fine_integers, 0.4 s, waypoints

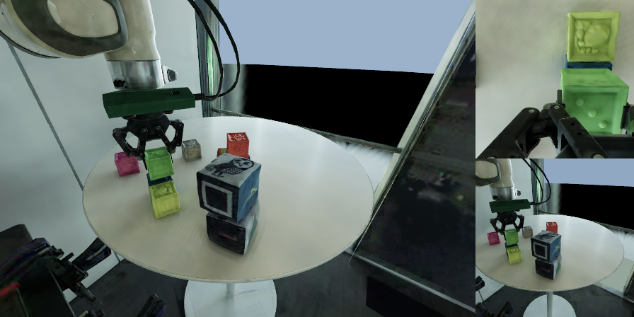R 444 6 94, 3 0 -100, -90 44 -2, 50. Camera 237 -361 324, 72 48 -49, 57 -82 3
44390,627,9448,-16472,26477,-167,4972

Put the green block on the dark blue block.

43889,648,8405,-16458,26719,-20,1678
